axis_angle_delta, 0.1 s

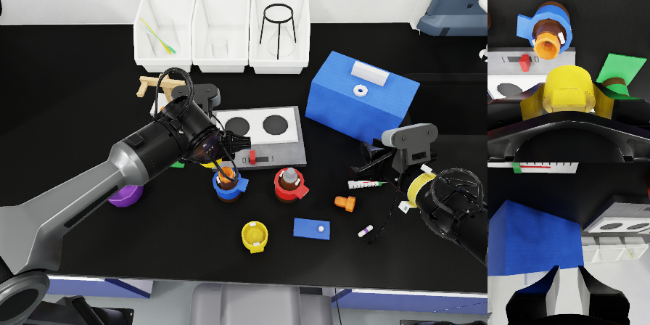R 340 -208 137, 82 31 -48, -30 95 9, 22. L 319 109 145, 38 3 -92, -8 100 0, 53. Camera -9 4 697, 48 6 -87, 4 -100 -4

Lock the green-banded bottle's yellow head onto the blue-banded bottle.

right position: 0.0 0.0 0.0; rotation: 0.10 -0.50 -0.86 0.1; gripper: 2.2
left position: -1.8 -2.1 -1.3; rotation: 0.64 0.53 0.55 0.9; gripper: 1.2
